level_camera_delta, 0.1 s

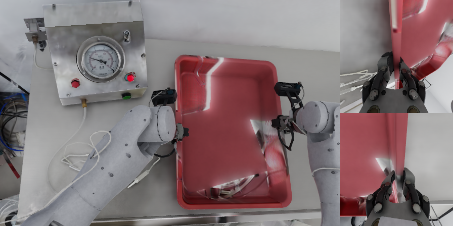R 491 810 215, 3 98 17, 100 -3 0, 14. L 164 806 171, 44 89 11, 90 -44 0, 3. Camera 862, 16 95 28, 99 -17 0

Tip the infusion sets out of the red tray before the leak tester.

R502501499499500499486 L499502500499500501497
